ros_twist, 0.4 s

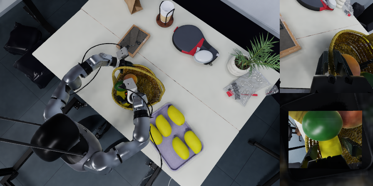R 300 29 52, -10 62 -78, 86 -34 -38, 73. L 445 94 75, 56 -63 -53, -50 -77 39, 11. Camera 146 -216 1075, 20 18 -96, 65 -76 0

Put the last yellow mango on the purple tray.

right_twist: {linear: {x: -0.002, y: 0.001, z: 0.000}, angular: {x: 0.02, y: 0.00, z: 0.00}}
right_gripper: {position: 0.032}
left_twist: {linear: {x: 0.000, y: 0.000, z: 0.000}, angular: {x: 0.00, y: 0.00, z: 0.00}}
left_gripper: {position: 0.000}
